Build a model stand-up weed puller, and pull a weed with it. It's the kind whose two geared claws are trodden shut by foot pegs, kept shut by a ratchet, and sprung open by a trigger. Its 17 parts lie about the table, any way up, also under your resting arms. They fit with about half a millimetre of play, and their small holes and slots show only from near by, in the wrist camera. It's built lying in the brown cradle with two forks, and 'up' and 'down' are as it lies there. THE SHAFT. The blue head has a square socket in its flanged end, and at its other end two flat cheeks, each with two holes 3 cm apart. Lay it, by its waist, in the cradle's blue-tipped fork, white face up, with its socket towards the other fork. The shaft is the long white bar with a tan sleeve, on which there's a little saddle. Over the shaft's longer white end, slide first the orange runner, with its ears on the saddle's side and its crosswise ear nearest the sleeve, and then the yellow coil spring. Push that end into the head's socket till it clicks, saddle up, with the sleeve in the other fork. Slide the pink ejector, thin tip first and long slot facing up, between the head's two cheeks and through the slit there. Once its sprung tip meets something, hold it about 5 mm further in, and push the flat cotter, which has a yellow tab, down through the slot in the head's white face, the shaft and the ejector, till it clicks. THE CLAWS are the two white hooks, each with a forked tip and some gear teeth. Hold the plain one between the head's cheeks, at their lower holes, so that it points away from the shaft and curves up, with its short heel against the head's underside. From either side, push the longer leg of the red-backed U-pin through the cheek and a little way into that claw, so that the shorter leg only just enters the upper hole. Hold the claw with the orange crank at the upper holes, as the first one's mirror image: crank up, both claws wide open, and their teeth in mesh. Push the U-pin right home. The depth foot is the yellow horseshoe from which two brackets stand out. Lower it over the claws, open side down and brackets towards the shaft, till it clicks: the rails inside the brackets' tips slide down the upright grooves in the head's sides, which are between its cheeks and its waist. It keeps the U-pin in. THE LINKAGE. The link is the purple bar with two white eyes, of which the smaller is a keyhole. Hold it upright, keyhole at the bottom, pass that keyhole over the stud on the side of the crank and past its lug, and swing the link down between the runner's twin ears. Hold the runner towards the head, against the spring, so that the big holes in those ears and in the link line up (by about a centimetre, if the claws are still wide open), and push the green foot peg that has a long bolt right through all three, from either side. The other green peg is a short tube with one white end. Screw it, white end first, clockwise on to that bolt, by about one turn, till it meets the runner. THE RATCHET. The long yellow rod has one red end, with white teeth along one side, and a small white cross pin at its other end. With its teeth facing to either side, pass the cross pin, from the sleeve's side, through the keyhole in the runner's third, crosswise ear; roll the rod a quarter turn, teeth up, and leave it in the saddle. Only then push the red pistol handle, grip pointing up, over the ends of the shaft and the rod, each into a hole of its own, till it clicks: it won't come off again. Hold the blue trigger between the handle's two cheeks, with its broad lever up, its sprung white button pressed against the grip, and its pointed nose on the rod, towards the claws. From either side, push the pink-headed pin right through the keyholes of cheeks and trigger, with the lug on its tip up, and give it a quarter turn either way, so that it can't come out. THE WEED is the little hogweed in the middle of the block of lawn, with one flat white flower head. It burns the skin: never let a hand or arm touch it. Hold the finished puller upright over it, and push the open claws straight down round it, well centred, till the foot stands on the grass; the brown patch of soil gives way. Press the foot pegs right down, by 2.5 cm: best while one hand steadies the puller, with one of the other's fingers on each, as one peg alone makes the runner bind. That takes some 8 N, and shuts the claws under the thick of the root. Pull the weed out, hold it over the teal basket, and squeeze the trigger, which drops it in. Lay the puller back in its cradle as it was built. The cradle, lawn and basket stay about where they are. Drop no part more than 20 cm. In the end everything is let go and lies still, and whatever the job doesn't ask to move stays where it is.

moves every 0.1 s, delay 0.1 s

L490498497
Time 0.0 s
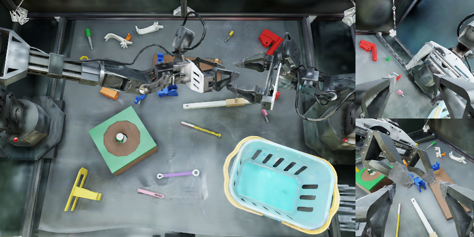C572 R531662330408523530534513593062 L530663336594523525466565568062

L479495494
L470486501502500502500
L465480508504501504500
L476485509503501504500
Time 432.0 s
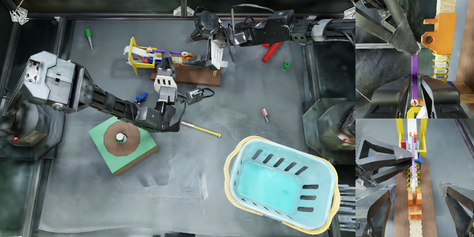C572 R501688362416553512512496599061 L491691363510497599502400497008

L500502499
hold
hold
hold
L499502499
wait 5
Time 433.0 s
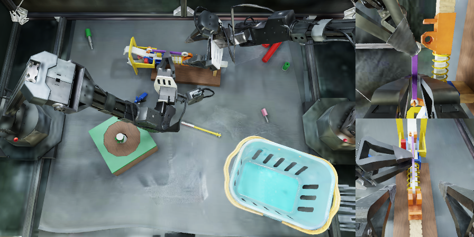C572 R501688362416553512512496599061 L491691363510497599502400497008

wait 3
L500500500500499502493
L500500501500499503493
L500500501500499503493
hold
hold
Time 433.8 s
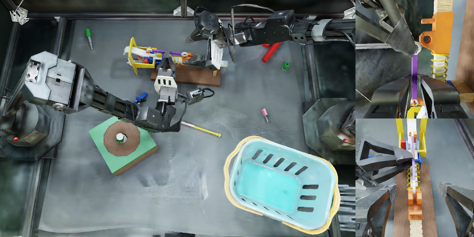C572 R501688362416553512512496599061 L491691363509498600504400497008

hold
hold
hold
hold
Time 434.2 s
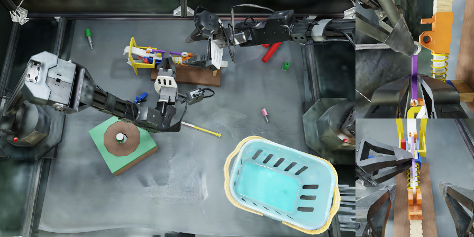C572 R501688362416553512512496599061 L491691363509498600505400497008

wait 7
L500500501
hold
hold
L500500501500500502493
L500501501500500503493
L500501501501500504493
L500501501501500504493
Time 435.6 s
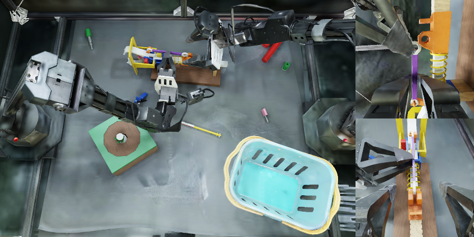C572 R501688362416553512512496599061 L491691363509498600507400497008

L500501501501499503493
L500501501501499503493
L500501501501500503493
L500501500500500504493
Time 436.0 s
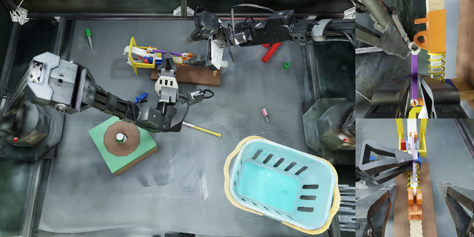C572 R501688362416553512512496599061 L491692363509497600512401496008

hold
hold
hold
hold
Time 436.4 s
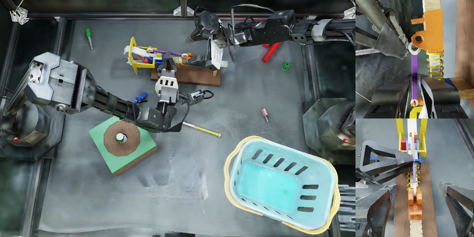C572 R501688362416553512512496599061 L491693363509498600514401497008

hold
hold
L499500500500500500514
L499500500500500500505
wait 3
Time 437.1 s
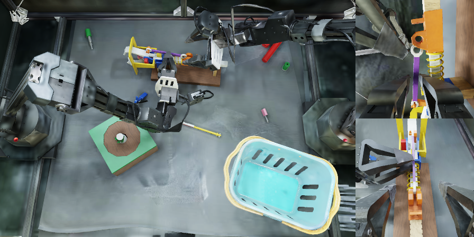C572 R501688362416553512512496599061 L491693363509498600515401497013

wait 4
L499500497
L500499493
L499499488
L499498484
L498490482
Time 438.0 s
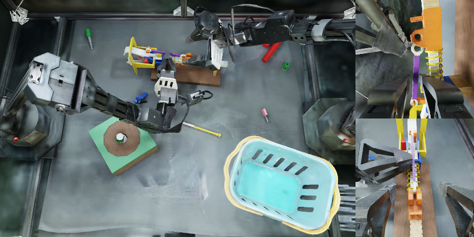C572 R501688362416553512512496599061 L491693362508498600515401497013

L496482482
L488465489499500499500
L481453495498499499500
L475460506491496500500
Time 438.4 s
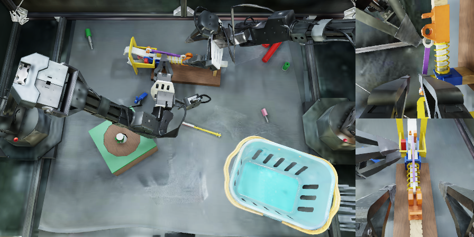C572 R501688362416553512512496599061 L488686358508499600515401497013

L472474514484494501500
L472490517479493501500
L473498519478493500500
L475502515477495499500
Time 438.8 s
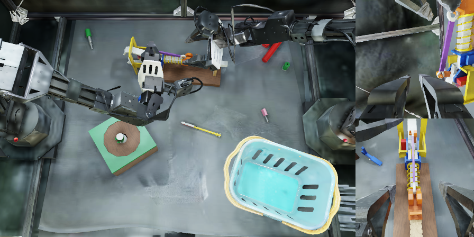C572 R501688362416553512512496599061 L479677362501517599517403517013

L477502511477496497500
L480501507478498495500
L482500504478499494500
L486499500478502492500
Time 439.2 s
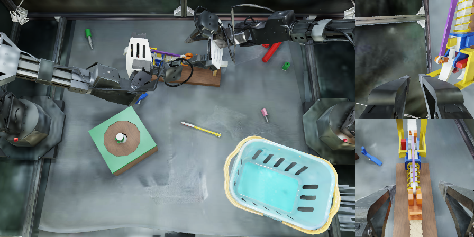C572 R501688362416553512512496599061 L471677367498543590512411543013

L488498498479503490500
L486498501479504492500
L483499504479504496500
L477504512481504504527
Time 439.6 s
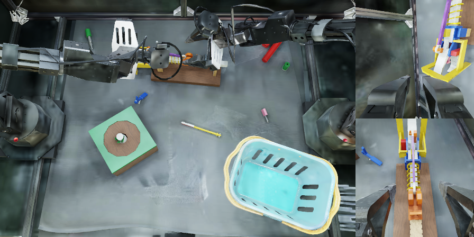C572 R501688362416553512512496599061 L465676367505565576508424564013

L474509517484504511527
L473514519485505514517
L474513519486506514500
L476511518485508512500
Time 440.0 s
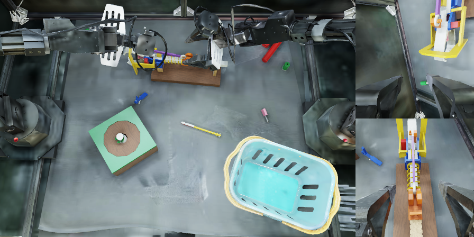C572 R501688362416553512512496599061 L454680373498579562522440577040

L477508518484508511500
L479506517484510508500
L479507517484511506500
L481506516484513503500
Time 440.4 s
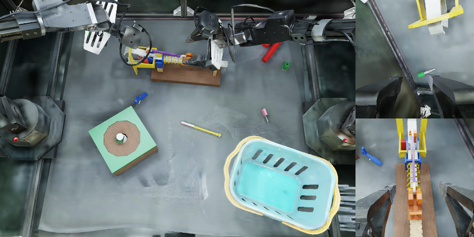C572 R501688362416553512512496599061 L444684378491588546541461583040

L482504517484513501500
L483503518486515500500
L484503519487516500500
L485505519489518501500
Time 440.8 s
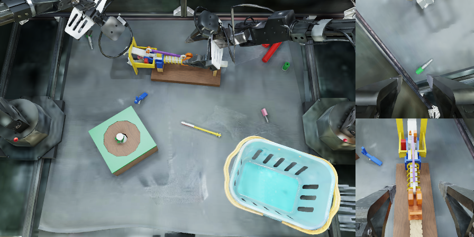C572 R501688362416553512512496599061 L435686383493595531558479579040

L486507520490518502500
L486507521491519502500
L486508521491519502500
L486508520492520502500
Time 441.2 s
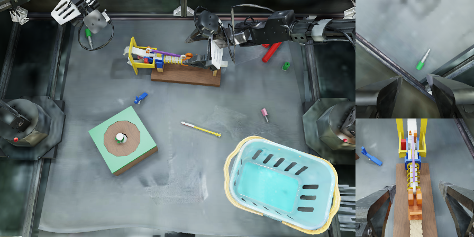C572 R501688362416553512512496599061 L427688389495598520576491564040

L485508521492520502500
L484510520492520501500
L484511520492520499500
L487519516494515498500
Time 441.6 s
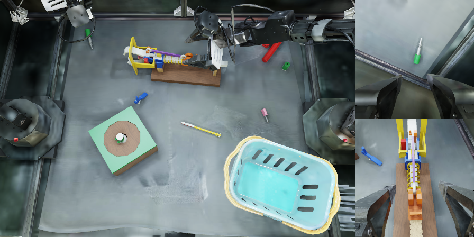C572 R501688362416553512512496599061 L419691394496599511591499542040

L491525512496511498500
L496526510497508498500
L498522505497506499500
L500520502498503499500
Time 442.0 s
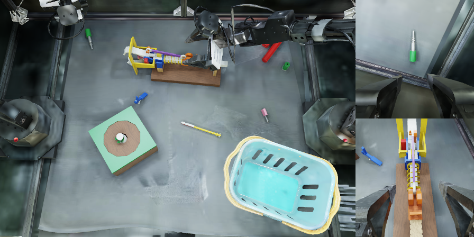C572 R501688362416553512512496599061 L415697398498600507596500530040

L502518501
L503518500
L502516500
L502514500
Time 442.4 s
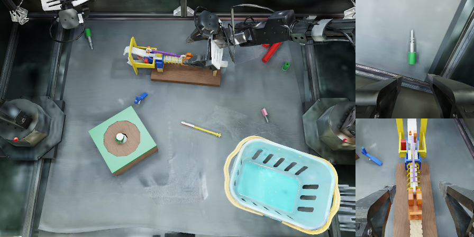C572 R501688362416553512512496599061 L415702398498600507596500528040

L502513500
L502513500
L502513500
L501511499
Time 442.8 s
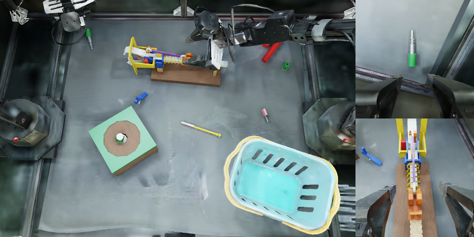C572 R501688362416553512512496599061 L415705399498600507596500528040

L502508500
L501506499
L501505500
L501505500
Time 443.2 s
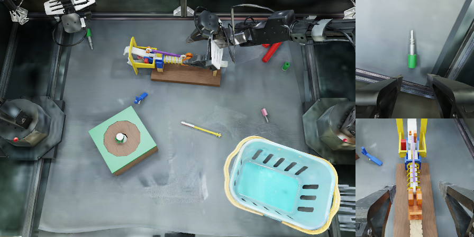C572 R501688362416553512512496599061 L415706398498600507596500528040

L501505500
L502505499
L502504500
L502504500
L502504500
L502504500
L502504500
L502504500
L502503500
L501503500
L501503500
L501503500
L501503500
L501503500
L501502500
hold
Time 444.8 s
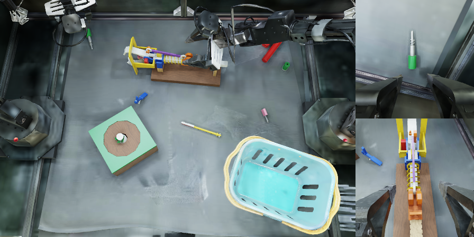C572 R501688362416553512512496599061 L415707398499600506596500528040

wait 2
L502509500
L503516500
L503515499
L503514498
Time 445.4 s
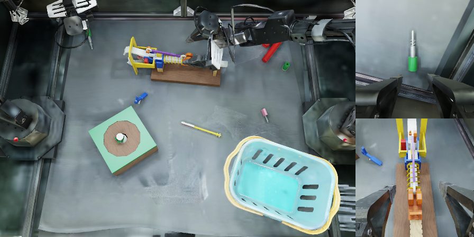C572 R501688362416553512512496599061 L415711399499600506596499528040

L503512499
L503511499
L502509499
L502509498
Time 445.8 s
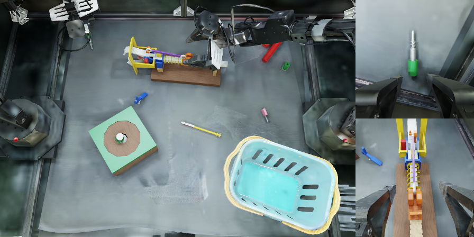C572 R501688362416553512512496599061 L415715399499600506596499528040

L502507498
L502507498
L502508499
L502508498
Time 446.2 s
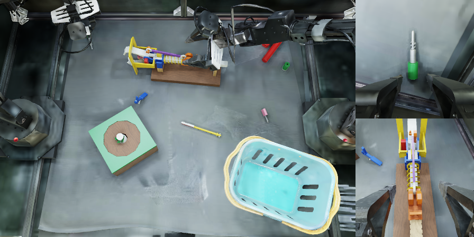C572 R501688362416553512512496599061 L415717399499600506596499528040

L502504498
L502502498
L502501498
L502501498
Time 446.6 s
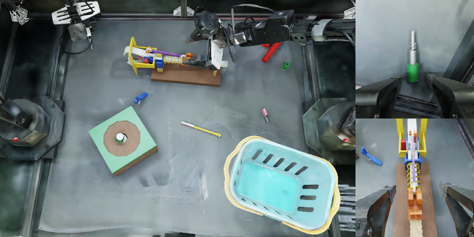C572 R501688362416553512512496599061 L415718399499600506596499528040

L502501498
L501501498
hold
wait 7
L501501500500500500490
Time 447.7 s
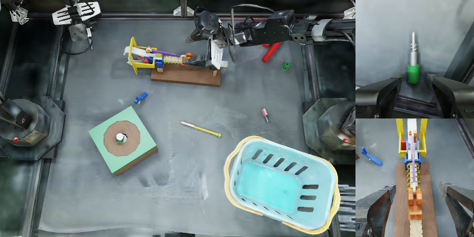C572 R501688362416553512512496599061 L416718398499600506596499528040

L502502499500500500490
L502502499500500500464
L501501499500500500469
L500501499500500500483
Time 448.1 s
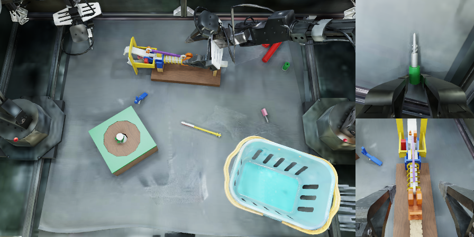C572 R501688362416553512512496599061 L416719398499600506596499528017

L500500500500500500485
L500500500500500500485
L500500500500500500485
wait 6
L502488499
L505475499
L515465502501501498490
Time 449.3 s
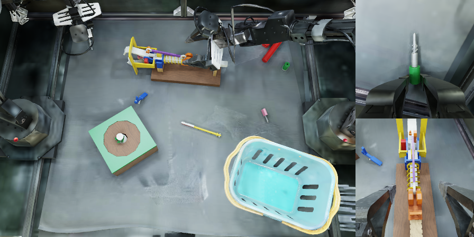C572 R501688362416553512512496599061 L416718397498600505596500528016

L525460507502502496490
L526465507502502496490
L530474507502504495490
L533480508502504494490
